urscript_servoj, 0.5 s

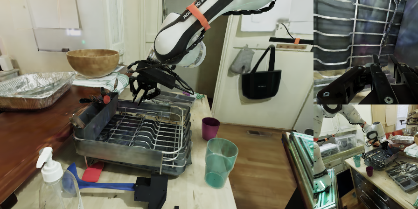R joints 22 28 -16 -112 34 162 45, 716 76 171, 42 12 -90, 82 37 44, 18. Camera 385 621 465, 37 -82 -44, -91 -42 3
servoj([0.3922, 0.4861, -0.2816, -1.9510, 0.5937, 2.8305, 0.7914])
rq_move(202)

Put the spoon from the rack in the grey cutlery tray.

servoj([0.5185, 0.7571, -0.2864, -1.7518, 0.6568, 2.9884, 1.1225])
